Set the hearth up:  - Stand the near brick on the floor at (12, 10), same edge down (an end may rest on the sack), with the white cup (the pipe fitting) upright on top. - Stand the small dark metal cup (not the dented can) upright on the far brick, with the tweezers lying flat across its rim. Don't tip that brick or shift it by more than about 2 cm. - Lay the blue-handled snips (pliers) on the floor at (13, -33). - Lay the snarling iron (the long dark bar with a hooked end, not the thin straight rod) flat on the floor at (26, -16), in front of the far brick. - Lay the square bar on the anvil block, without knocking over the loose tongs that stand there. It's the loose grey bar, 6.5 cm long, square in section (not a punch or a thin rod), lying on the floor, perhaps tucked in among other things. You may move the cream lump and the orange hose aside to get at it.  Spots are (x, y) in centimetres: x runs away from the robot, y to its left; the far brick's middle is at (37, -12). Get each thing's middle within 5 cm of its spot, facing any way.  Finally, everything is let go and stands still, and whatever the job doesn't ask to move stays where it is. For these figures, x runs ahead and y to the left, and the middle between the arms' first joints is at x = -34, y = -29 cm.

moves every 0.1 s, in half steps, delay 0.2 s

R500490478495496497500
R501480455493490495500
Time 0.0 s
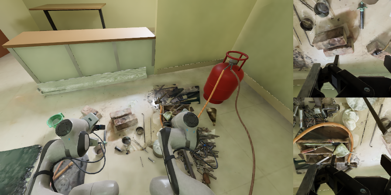C545 R544685363496589546400497497088e539643214 L411683356497587549400501492088e436642207

R500466416486482491500
R498450388483476487500
R486460358478466482500
R476476340473458477500
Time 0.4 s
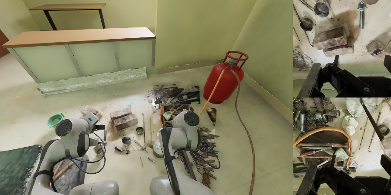C545 R544684353495593537401499489088e539646211 L411683356497587549400501492088e436642207

R457526354470454473479
R445570376470452471479
R438614414472454473467
R435644441472458473485
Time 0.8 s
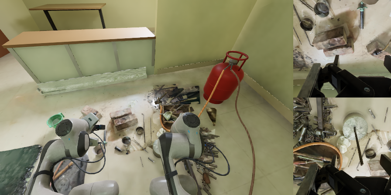C545 R538685334498598522405505469069e542653206 L411683356497587549400501492088e436642207

R433658462475460476475
R432662475475462478487
R427660492476462482478
R423660501474464483491
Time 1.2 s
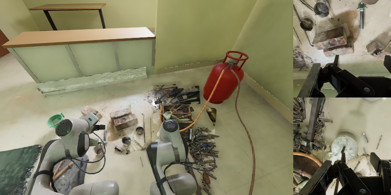C545 R528707327508599508414511449041e549653207 L411683356497587549400501492088e436642207

R419658512470464483492
R418658518466466482500
R418658527464466483500
R414658531462468481500
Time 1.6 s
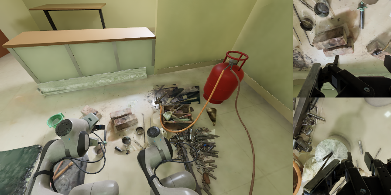C545 R518730327516599501426513433032e550641220 L411683356497587549400501492088e436642207

R419650532462470483500
R421638534464472483500
R434616536471476485500
R448600535477482486500
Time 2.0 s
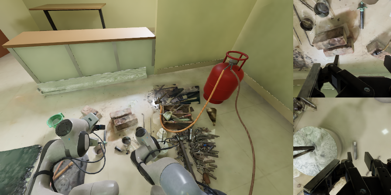C545 R508752330525596490439508421032e539622249 L411683356497587549400501492088e436642207

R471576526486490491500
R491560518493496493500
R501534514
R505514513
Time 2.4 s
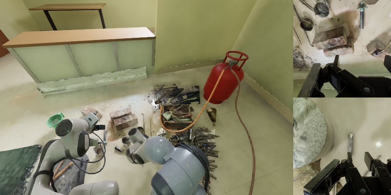C545 R501766333531593482446501416032e528616276 L411683356497587549400501492088e436642207

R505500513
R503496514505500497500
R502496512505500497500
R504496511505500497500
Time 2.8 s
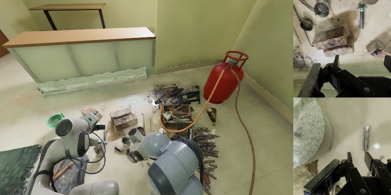C545 R502768333531593480446500416032e526617281 L411683356497587549400501492088e436642207

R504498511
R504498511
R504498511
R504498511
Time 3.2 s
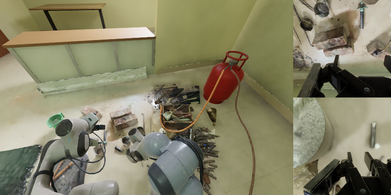C545 R502768333531593481446501416032e526617281 L411683356497587549400501492088e436642207

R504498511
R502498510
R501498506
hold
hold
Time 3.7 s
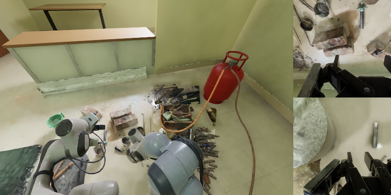C545 R502768334532593482446502416032e526617281 L411683356497587549400501492088e436642207

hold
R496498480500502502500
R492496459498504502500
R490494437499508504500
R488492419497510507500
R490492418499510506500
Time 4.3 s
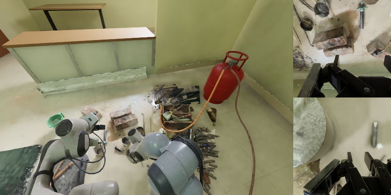C545 R501768332532593481445502416032e526617280 L411683356497587549400501492088e436642207

R495492424501510506500
R502504440501508506500
R506514456501506506500
R508524468501504506500
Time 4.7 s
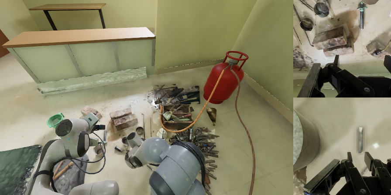C545 R500768323530593479442501418032e527617276 L411683356497587549400501492088e436642207

R507530472501504504500
R504524477
R504526479
R504528481
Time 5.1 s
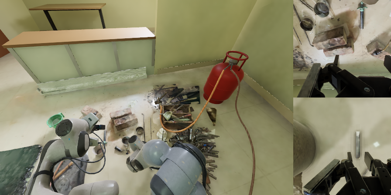C545 R502772320529594481442502419032e527616275 L411683356497587549400501492088e436642207

R505530483
R505524485
R507524486
R508524488
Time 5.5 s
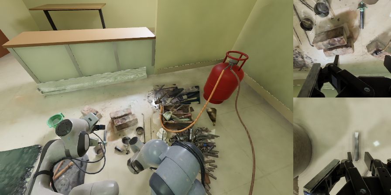C545 R502774319528594481441501419032e526617277 L411683356497587549400501492088e436642207

R510524490
R510526488
R510522488
R508516488
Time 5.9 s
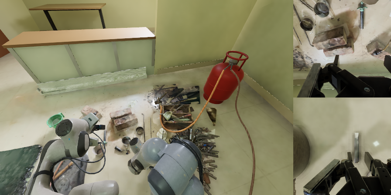C545 R502776319528594481441501419032e525617279 L411683356497587549400501492088e436642207

R506512491
R505508493
R505508493
R505508493
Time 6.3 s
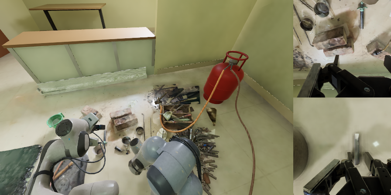C545 R502777318528594480441501419032e524617281 L411683356497587549400501492088e436642207

R505508493
R505508493
R505508493
R505506493
R505504493
R504502497
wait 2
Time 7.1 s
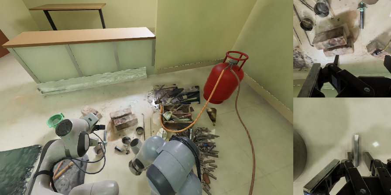C545 R503778317528594480441500419032e524617282 L411683356497587549400501492088e436642207

R502500500500500502468
R502500500500500502468
R502500500500500502470
R505502497498500500488
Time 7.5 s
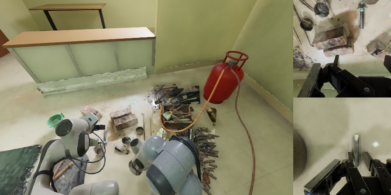C545 R503778318528594480441500419011e524617282 L411683356497587549400501492088e436642207

R505502497498500500491
R505502497498500500491
R505502497498500500491
R503502495
R503502495
R503502495
R503502495
R504476497 L507516515496508503500
R504452497 L514530530495516503500
R507428503500502498491 L524548550491526506500
R505408515504506497491 L530562568487534509500
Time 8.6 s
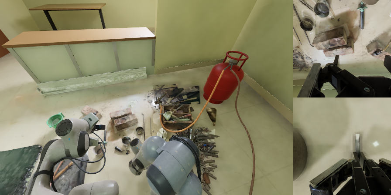C545 R504777317529593478441500420009e525617279 L413685357498588548400500496088e434640210

R498408521506504499491 L525556564489532506500
R496408529511510496491 L524558569487532507500
R496414533513516491491 L520554571487534509500
R496422533512520489491 L518544568487534509500
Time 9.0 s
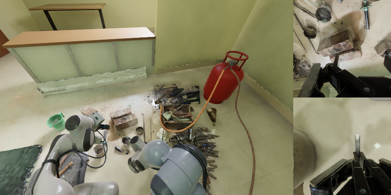C545 R506768320532593480438504422009e529616271 L418695365502590543401497511088e430632219

R500426543514522487491 L519546574487534509500
R504426552515524485491 L521550577487536509500
R506430552515522483491 L519546574487534509500
R509430555515522481491 L519550578487536509500
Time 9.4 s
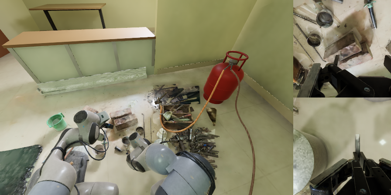C545 R506761326534592482430512430009e530617266 L422704373505593536404494527088e426624232

R509428555515522481491 L522552579488536511500
R507430554515520481491 L519548576489534508500
R507432556515522481491 L522552579487534509500
R507432558515522481491 L524554581487536509500
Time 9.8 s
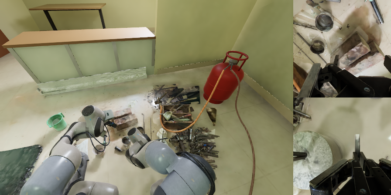C545 R509754333540590484424522439009e530617265 L426712382506595529410492543088e424619248

R507438554515522481491 L523548577489532506500
R506456560514522479491 L526552580489534506500
R507472564514524477491 L529554584489534504500
R506484560510524480491 L526550578489532504500
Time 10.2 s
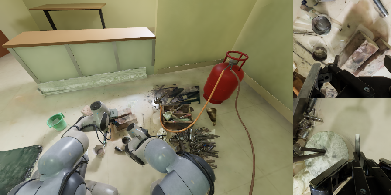C545 R511748340545588487421532448009e528617267 L429720389505597523418491556088e424617262

R506500560507524482491 L527552582489534504500
R508512560507522482491 L529554584487536507500
R507514556505520485491 L528550578487532505500
R502518540504514489491 L530552580487532505500
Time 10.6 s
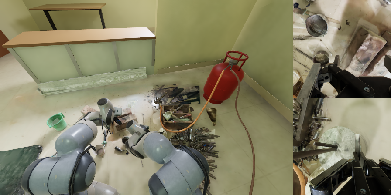C545 R515749348550585487419542460009e526617275 L433728398505598517429492569088e428617278

R498520529500508492491 L532552581485534505500
R494516522 L531546575487534505500
R491506518 L534546577485534505500
R489496516 L535544573487532505500
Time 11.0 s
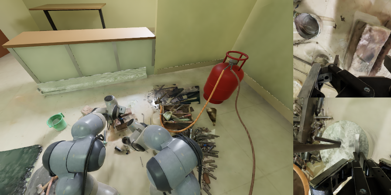C545 R517754352553583484418546465009e525617284 L436736408503599510441494580088e432621293

R489494514 L534540569486528503500
R489494514 L527528554490522500500
R488494513 L521524545492518500500
R490494510 L518518537492516500500
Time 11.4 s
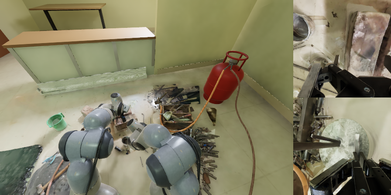C545 R517754353554583484419546465009e525618287 L440744417499600504453496588088e436626306

R489494508 L516516531491514498500
R491494508 L516514527493512497500
R491494508 L515510524495510497500
R491494508 L512512518495508497500
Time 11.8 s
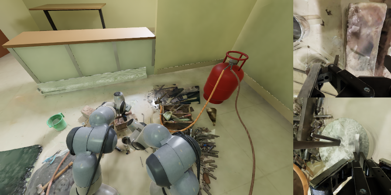C545 R516754353554583484419546465009e525618287 L442747420498600501458498591088e438630311

R491494508 L509512513495506497500
R491494508 L506514509497504496500
R491494508 L506514509497504496500
R495494505 L506510509
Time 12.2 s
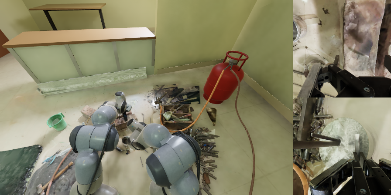C545 R516754353554583485418546465009e525618287 L442749421498600501460499592088e439631313

R498494502 L506504511
R500494500 L506500511
R502492500 L507498513
R502492500 L506498511
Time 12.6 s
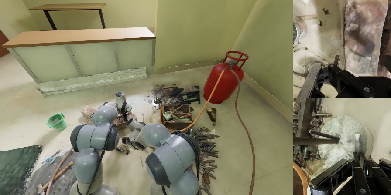C545 R515754354553583485418546465009e525618288 L442751421498600500460499592088e439632314

R502492500 L506498511
R502492500 L506498511
R504492499 L506498511
R504494497 L506498511
R504494497 L506498511
R504494497 L504500507
R504494497
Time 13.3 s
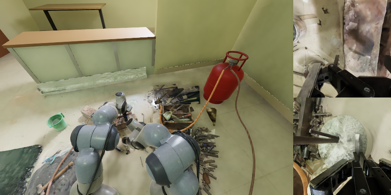C545 R515754354553583485418546465009e525618288 L443750422499600500461499592088e439632314

R504494497
R504494497
R504494497
R502496498
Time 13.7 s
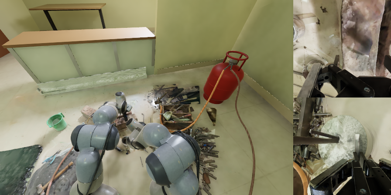C545 R515754354554583485419546465009e525618288 L443750423499600500461499592088e439632315

hold
hold
L500512498
L500524500500498500500
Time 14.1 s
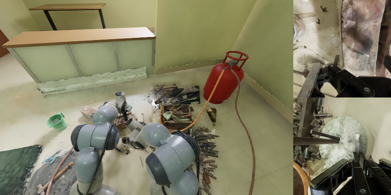C545 R515754354554583485419547465009e525618288 L443750423499600500461500592088e439633315

L498536500
L499542504500496500500
L499532506
L500530508
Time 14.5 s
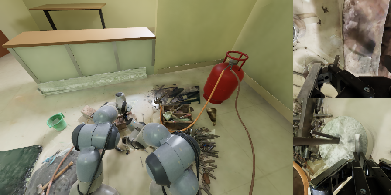C545 R515754354554583485419547465009e525618288 L443754422500600498461502592088e439634317

L500524510
L500522510506498499500
L500516510
L499516506
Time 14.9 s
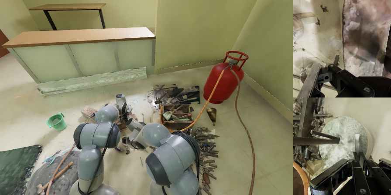C545 R515754354554583485419547465009e525618288 L443758422500600498460502592088e439635319

L499518504
L499514504
L499516504
L499518504
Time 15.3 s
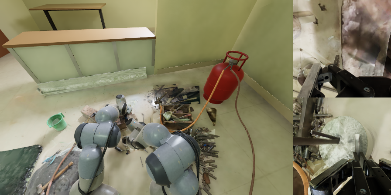C545 R515754354554583485419547465009e525618288 L443760422500600498460502591088e439636320

L501514504
L501510504
L501504504
L499502504
